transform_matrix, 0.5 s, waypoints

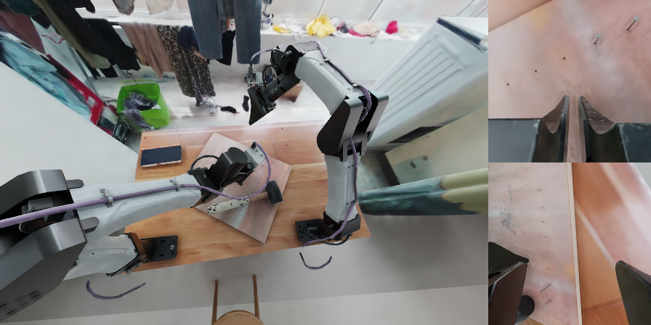R 429 -98 125, -7 71 -71, 68 -48 -55, 87. L 245 -55 41, 45 -66 -60, -84 -53 -4, 9. Camera 60 5 565, 38 -8 -92, -10 -99 5
right matrix: 0.727 0.682 -0.074 0.429 0.522 -0.479 0.705 -0.098 0.446 -0.552 -0.705 0.125; gripper: 0.087
left matrix: 0.294 -0.844 0.449 0.245 -0.528 -0.535 -0.659 -0.055 0.796 -0.043 -0.603 0.041; gripper: 0.009

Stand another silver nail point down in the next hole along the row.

right matrix: 0.726 0.683 -0.074 0.429 0.522 -0.479 0.706 -0.098 0.447 -0.551 -0.705 0.125
left matrix: 0.482 -0.810 0.334 0.245 -0.723 -0.583 -0.370 -0.014 0.495 -0.064 -0.867 0.055; gripper: 0.008
